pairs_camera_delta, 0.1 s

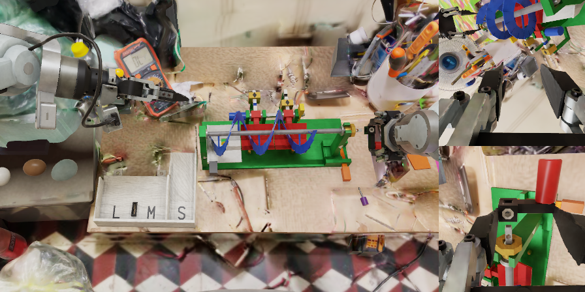R 320 -17 803, 0 1 100, 3 100 -1, 50. L -77 -91 728, 87 11 48, -47 -13 87, 35. Camera 844, -1 -44 -90

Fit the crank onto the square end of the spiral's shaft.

R: position x=-5 y=+0 z=-1 rotation rx=-0.2 ry=-0.8 rz=-0.3 grip=-41 | L: position x=+0 y=+0 z=+0 grip=+1
